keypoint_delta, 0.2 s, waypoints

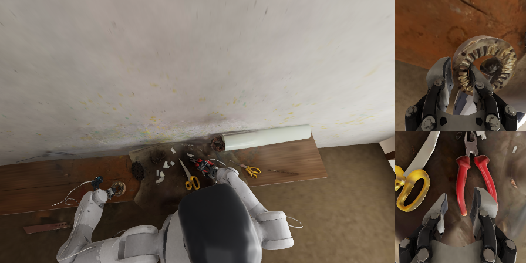R 27 1334 306, -56 74 37, 54 -1 84, 36. L -572 1328 164, -2 95 30, 85 -14 51, 24. Camera 1395, -2 91 40, 100 2 0

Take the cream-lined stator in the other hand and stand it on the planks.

R499501501503500502498500495 L497506500480504489521498513
